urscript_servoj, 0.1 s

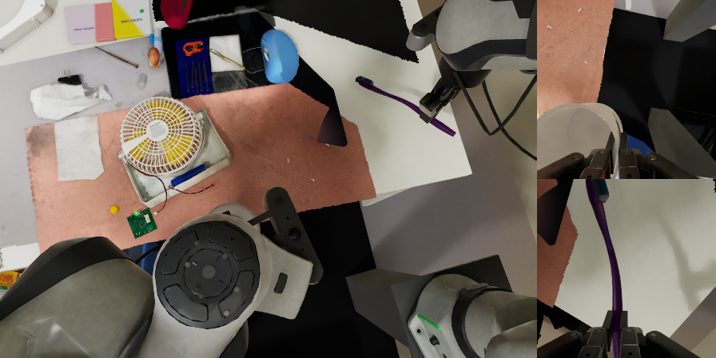R joints -7 2 -4 -146 5 132 -40, 370 -356 88, -25 12 -96, 40 -89 -22, 11. L joints -47 -28 -5 -167 -2 139 31, 210 50 154, 0 0 -100, -99 -16 0, 7. Camera 209 6 756, 18 -5 -98, -27 -96 0
servoj([-0.1197, 0.0420, -0.0630, -2.5538, 0.0906, 2.3104, -0.7036]) # right
rq_move(223) # right
servoj([-0.8158, -0.4852, -0.0849, -2.9191, -0.0379, 2.4292, 0.5454]) # left
rq_move(236) # left

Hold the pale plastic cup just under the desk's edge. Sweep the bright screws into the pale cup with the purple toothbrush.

servoj([-0.1138, 0.1382, -0.0544, -2.4594, 0.1105, 2.2400, -0.8349]) # right
rq_move(255) # right
servoj([-0.8712, -0.3579, -0.1462, -2.8499, -0.0740, 2.4855, 0.4888]) # left
rq_move(254) # left
